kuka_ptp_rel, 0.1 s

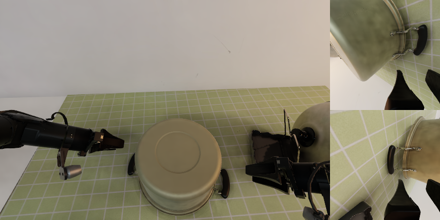R joints -12 86 -20 78 56 119, 221 -165 89, 29 75 -59, 12 58 80, 40. L joints 13 100 -49 -61 64 -115, 308 194 102, 16 -75 -64, 28 66 -70, 41. Camera 93 41 489, 66 2 -75, -1 -100 -4

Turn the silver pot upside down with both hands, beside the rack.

R: PTP_REL {A1 0.28, A2 -1.49, A3 -0.16, A4 0.93, A5 1.42, A6 -0.23}
R: GRIP(69.8)
L: PTP_REL {A1 -0.29, A2 -2.20, A3 0.65, A4 -1.15, A5 0.24, A6 0.06}
L: GRIP(69.8)
